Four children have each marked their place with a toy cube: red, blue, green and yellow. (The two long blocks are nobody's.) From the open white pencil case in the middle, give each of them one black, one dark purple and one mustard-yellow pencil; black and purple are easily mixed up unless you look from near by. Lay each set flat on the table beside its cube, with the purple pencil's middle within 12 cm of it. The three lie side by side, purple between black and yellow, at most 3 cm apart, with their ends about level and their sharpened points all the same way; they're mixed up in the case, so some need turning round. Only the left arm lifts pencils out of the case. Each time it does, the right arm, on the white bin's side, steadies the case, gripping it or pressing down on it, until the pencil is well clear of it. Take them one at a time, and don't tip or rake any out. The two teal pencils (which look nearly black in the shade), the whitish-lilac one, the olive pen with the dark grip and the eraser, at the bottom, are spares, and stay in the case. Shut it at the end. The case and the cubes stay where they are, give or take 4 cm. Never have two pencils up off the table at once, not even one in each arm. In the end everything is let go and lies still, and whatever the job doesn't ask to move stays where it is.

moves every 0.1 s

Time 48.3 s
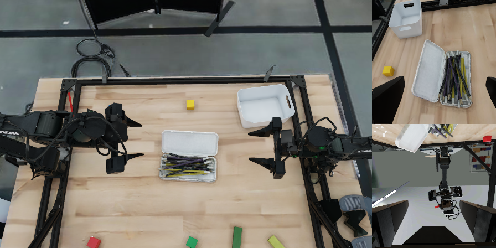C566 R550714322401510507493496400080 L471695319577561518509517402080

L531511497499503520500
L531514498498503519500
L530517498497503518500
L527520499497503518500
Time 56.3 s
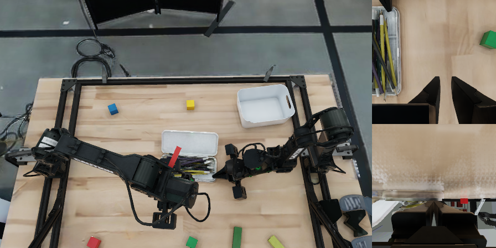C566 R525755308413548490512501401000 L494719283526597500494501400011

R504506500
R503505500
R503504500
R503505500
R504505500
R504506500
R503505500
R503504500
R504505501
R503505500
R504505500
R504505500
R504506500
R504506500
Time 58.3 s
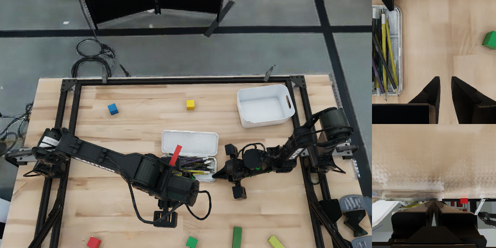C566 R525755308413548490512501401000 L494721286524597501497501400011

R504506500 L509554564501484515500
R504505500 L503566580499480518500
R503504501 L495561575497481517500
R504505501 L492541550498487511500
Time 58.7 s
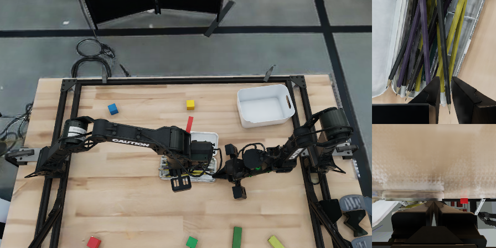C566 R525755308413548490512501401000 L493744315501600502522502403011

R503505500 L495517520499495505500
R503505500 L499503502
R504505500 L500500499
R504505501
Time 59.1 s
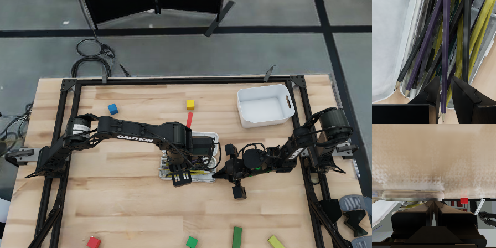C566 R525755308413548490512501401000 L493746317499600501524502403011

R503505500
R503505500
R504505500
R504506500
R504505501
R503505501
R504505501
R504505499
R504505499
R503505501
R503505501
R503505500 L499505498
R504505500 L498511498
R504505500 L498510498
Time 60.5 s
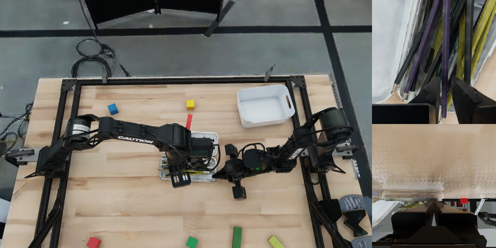C566 R525755308413548490512501401000 L492749317498600501524502403011

R503505500 L500504500
R503504501 L500502500
R503505500 L501502500
R503505500 L500502500500500501489
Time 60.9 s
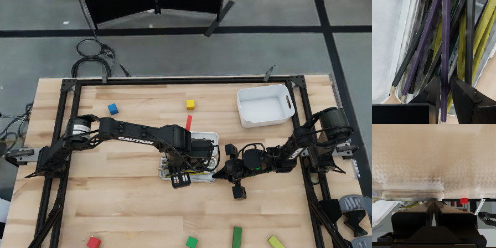C566 R525755308413548490512501401000 L492750317498600501524502403008

R504505500 L500501500500500501489
R504505501 L500500500500499500495
R504505500 L499499500500500500495
R504505500 L499500500500500500495
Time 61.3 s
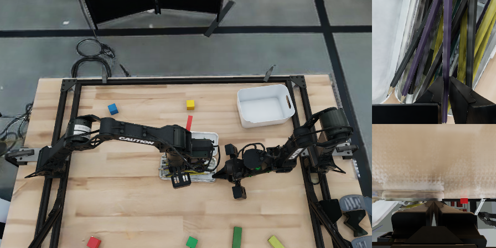C566 R525755308413548490512501401000 L492750317498600501524502403005

R503505500 L500494500
R503504500 L500488500
R503504501 L501486500
R504505500 L501487504
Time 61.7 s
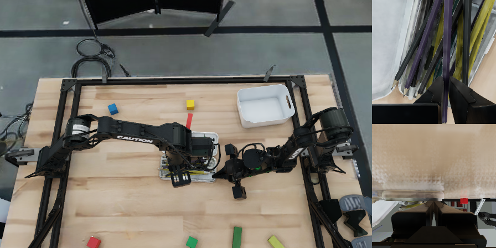C566 R525755308413548490512501401000 L492746317498600501524502403005

R503505500 L502488507500500499495
R504505500 L504487509500500497495
R503504501 L503488509
R503504500 L504488509501500498495
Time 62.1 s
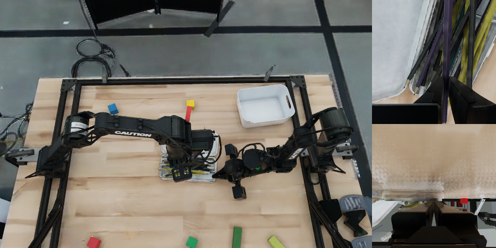C566 R525755308413548490512501401000 L493741320501600501525501403005

R503505500 L504488509501500498495
R504505500 L503489508500500497495
R504504501 L503488509
R503504500 L503488509501500498495
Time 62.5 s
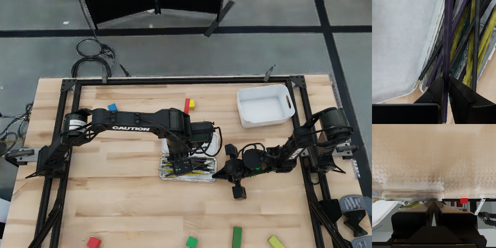C566 R525755308413548490512501401000 L494737324504600502525501403005

R503505501 L504487509501500498495
R503504500 L504487509500500497495
R503504500 L504488509
R503505501 L503489509501500498495
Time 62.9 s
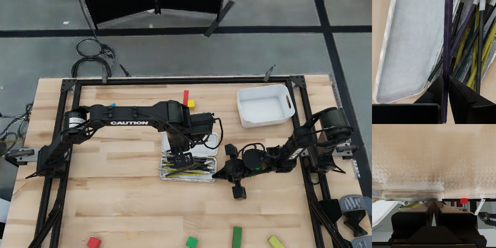C566 R525755308413548490512501401000 L496732328506600503525501403005

R503505500 L503488508
R504505500 L503488508500500498495
R504505500 L504488509500500497495
R503505500 L503488510
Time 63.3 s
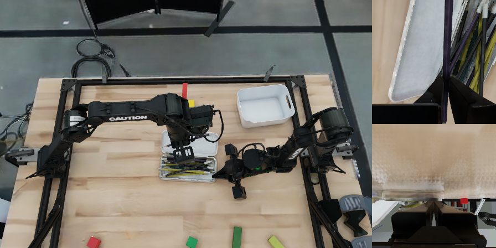C566 R525755308413548490512501401000 L497728331509600503525501403005

R503504501 L504488509501500498495
R504505501 L502493505
R503505500 L500498501
R503505500
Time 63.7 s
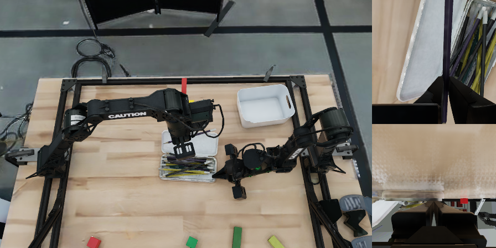C566 R525755308413548490512501401000 L497725333510599504525501403005

R503505500
R503504500
R504505500
R504505501
R503505501
R503504500
R504505500
R503504500
R503505500
R503505500
R504505500
R503504500
R503504500
R504505500
R503505500 L500501503
R503505501 L498505508500503500495
R503505500 L497509516501507501495
R504505500 L495512525501511502495
R504505500 L492515531501513503495
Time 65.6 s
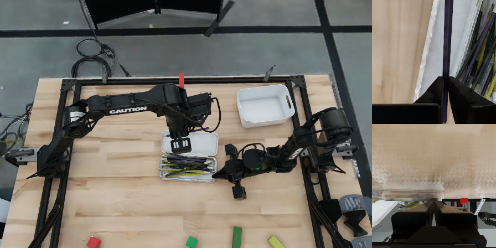C566 R525755308413548490512501401000 L496728339509599504517503401005

R504505500 L489518535501515504495
R504505500 L487520538501516504495
R503504501 L484520540501517504495
R503505501 L482522540501518504495
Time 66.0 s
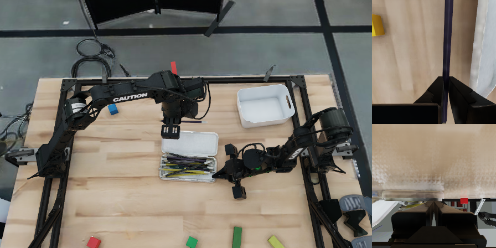C566 R525755308413548490512501401000 L489737356504600503492503400005

R503505500 L480521538500517504495
R503505500 L479520536499517504495
R504505500 L479519533499516503495
R504505500 L480516528499514502495
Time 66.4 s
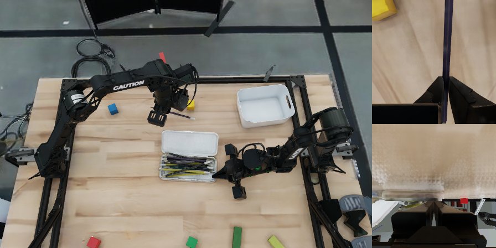C566 R525755308413548490512501401000 L480744370499600501469501405005

R503505501 L483514522499511502495
R503505500 L488510515499509501495
R504505500 L492506508499505501495
R504505500 L496503503
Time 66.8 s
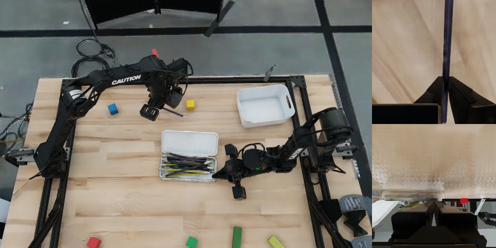C566 R525755308413548490512501401000 L475748375498600500459499409005

R503505500
R503504500
R504505500
R504505500
R504505500
R504505500
R503505500
R503505500
R503505500
R504505500
R504505501
R503504500
R504505501
R503505500 L500506500
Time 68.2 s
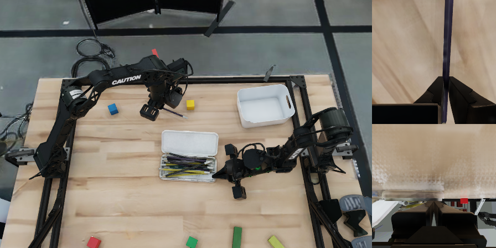C566 R525755308413548490512501401000 L475748375498600500459499409005

R503504500 L500511499
R503504500 L501512500
R504505501 L500511500
R503505501 L500510500
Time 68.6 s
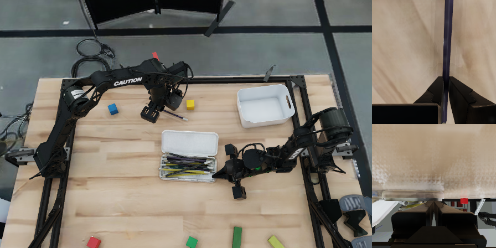C566 R525755308413548490512501401000 L475753375498600500459499409005

R503504500 L500509499
R504505500 L501508500
R503504500 L500508500
R503504500 L500506500
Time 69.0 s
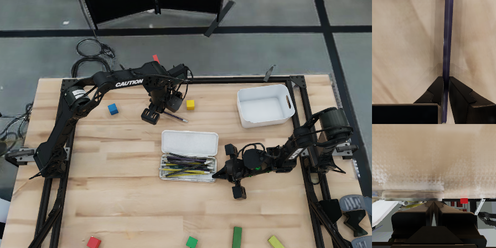C566 R525755308413548490512501401000 L475756375498600500459499409005

R504505500 L500505500
R504505500 L500504500
R503505500 L500503500
R503504501 L500503500
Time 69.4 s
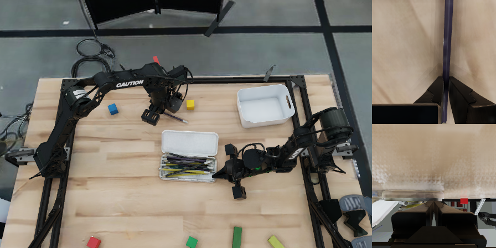C566 R525755308413548490512501401000 L475757375498600500459499409005

R503505500 L500503500
R503505500 L500502500500500500514
R503504501 L500501500500500500506
R504505500
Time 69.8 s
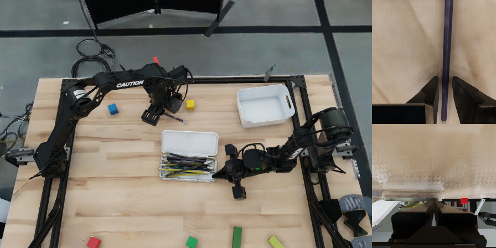C566 R525755308413548490512501401000 L475758375498600500459499409013

R503504500
R504505500
R503504500
R503505501
R503505500 L500494500
R503505501 L500488500
R504505500 L501486501
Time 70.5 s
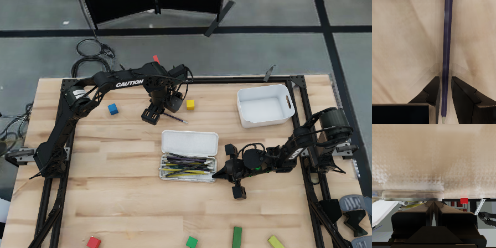C566 R525755308413548490512501401000 L475756375498600500459499409011

R504505501 L501491500
R504505500 L501496500
R504505500
R503504500
R503504500
R503505500
R503505500
R503504500
R504505500
R504505500
R504505501
R503504500
R503504501
R503505500
R503505500 L504496498500499499500
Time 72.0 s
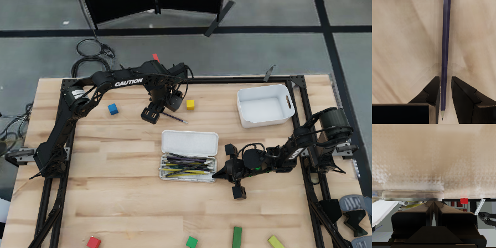C566 R525755308413548490512501401000 L475754375498600500460499409011

R503504501 L514484495500495496500
R504504500 L526467489500490492500
R504505500 L535453482499486489500
R503505501 L537444476498484487500
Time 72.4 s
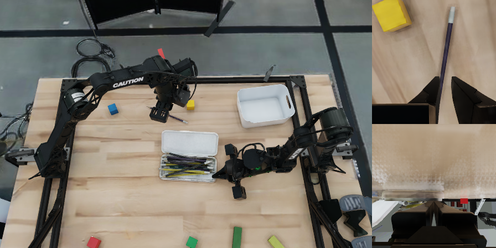C566 R525755308413548490512501401000 L486740370509600500474503404011

R503505500 L533442471496483487500
R504505500 L527446471495485488500
R504505500 L519456475495488490500
R504505500 L511472484497493494500
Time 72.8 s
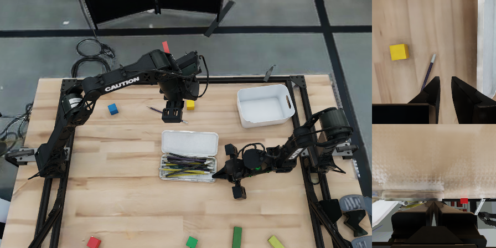C566 R525755308413548490512501401000 L497721360524597499493500400011

R503504500 L504489493499498498500
R503504500 L501498499
R503504501
R503505500
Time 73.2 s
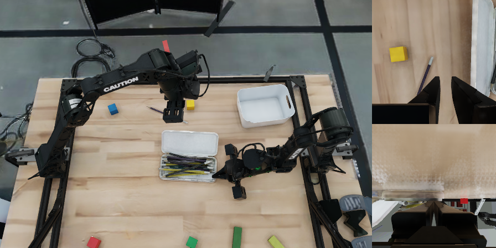C566 R525755308413548490512501401000 L497719359525597499494500400011

R503505500
R504505500
R504505500
R504505500
R503505501
R503505500
R503504500
R504505500
R504505500
R503504500
R503505500
R504505500 L501502496499499500500
R504504500 L502507486499497502500
R503505500 L502516473498494504500
R503505501 L502522461497492506500
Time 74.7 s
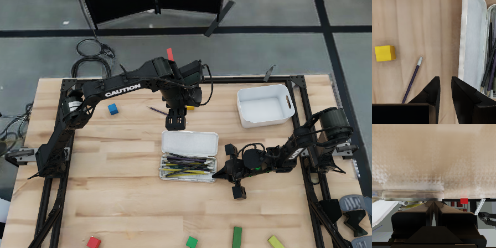C566 R525755308413548490512501401000 L498723352522598498499498400011

R504505500 L500527453497490507500
R504504500 L496531446498489508500
R503504500 L492532443499488509500
R503505500 L487532444499488508500
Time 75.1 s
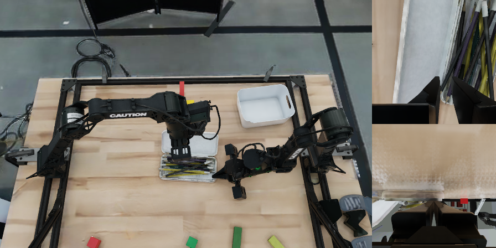C566 R525755308413548490512501401000 L497735330511599498514496401011

R503505500 L482530448500488508500
R504505500 L480528455502489507500
R504505500 L481522462503491505500
R503504501 L484517472502493503500
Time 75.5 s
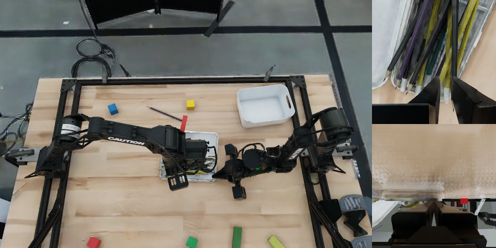C566 R525755308413548490512501401000 L490745312503600501528500404011

R503505500 L490510484501496502500
R504505501 L496504495
R504505500
R503505500
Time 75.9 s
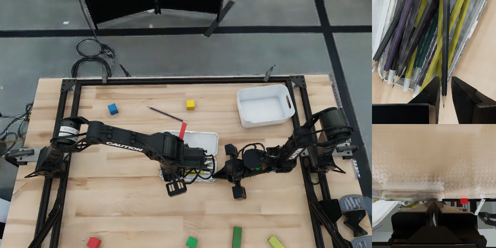C566 R525755308413548490512501401000 L488746310502600502531501405011

R504505500
R503504501
R503504500
R503505501
R504505500
R504505500
R503505500
R503505500
R504505500
R504505500
R504505501
R503504501
R503504500
R503505500
R504505500
R504505500
R504505500 L500506499
R503505501 L499512498
R503505500 L499510500
R503504500 L500505500
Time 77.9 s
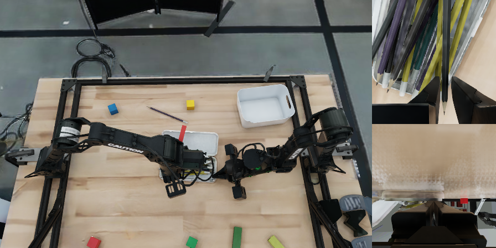C566 R525755308413548490512501401000 L488750309502600502530501405011

R504505500 L501502500
R504505500 L501502500
R504505500 L500501500500500500489
R503504500 L500501500500500500489
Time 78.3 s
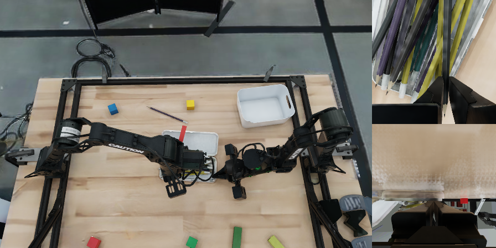C566 R525755308413548490512501401000 L488750309502600502531501405006

R503504500 L501500500500500500495
R503505500 L500500500500500500495
R503505500 L500500500500499500495
R503505500 L500494500
R504505500 L500488500
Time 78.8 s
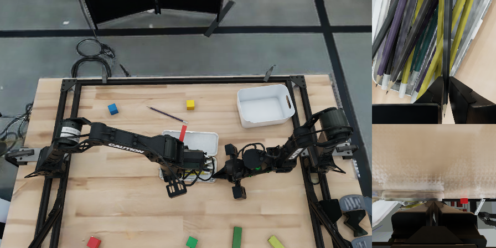C566 R525755308413548490512501401000 L488749309502600502531501405005

R504505500 L501485500
R503505500 L502487505
R503504500 L503489509500500498495
R504504500 L503490512
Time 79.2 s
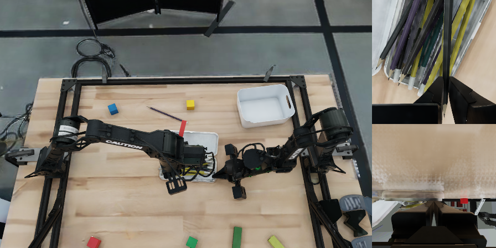C566 R525755308413548490512501401000 L489745312502600502531501405005

R504505501 L503490511
R503505501 L504490511500500499495
R503505501 L504489511
R503504500 L503489511501500498495
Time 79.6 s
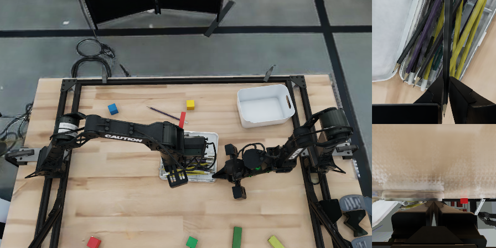C566 R525755308413548490512501401000 L490741316503600503531501405005

R503504499 L502493507
R503504499 L502493507
R504505501 L503491509500500499495
R504505500 L504489511
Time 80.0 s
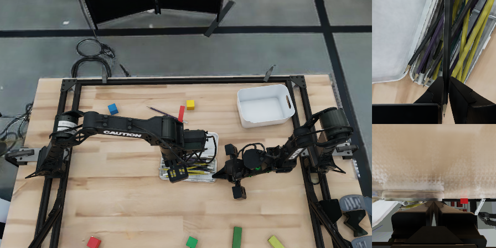C566 R525755308413548490512501401000 L490737319505600503531502405005

R503505501 L504489511500500498495
R503504500 L503490511
R503504501 L503490511
R503505500 L503488512500500498495
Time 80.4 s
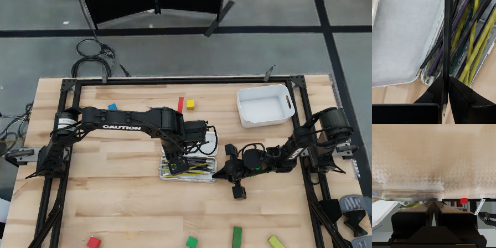C566 R525755308413548490512501401000 L491734323506600504531502405005

R503505500 L502493507
R503504500 L502493507
R504504500 L503491509501500499495
R504505500 L504489511
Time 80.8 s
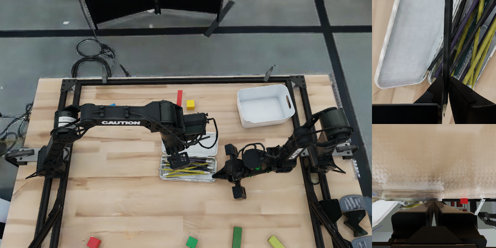C566 R525755308413548490512501401000 L492730327508600504531501405005

R503505501 L504490511500500498495
R503504500 L503489511
R503505500 L503490510
R504505500 L504489510500500498495
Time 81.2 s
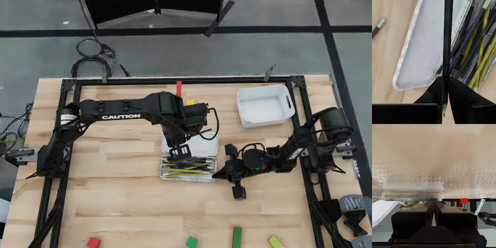C566 R525755308413548490512501401000 L493726332509599504531501405005

R503505500 L502494507
R504505500 L501497502
R503505501
R503505500
R504505500
R503504501
R503505501
R503504500
R504505500
R503505500
R503505500
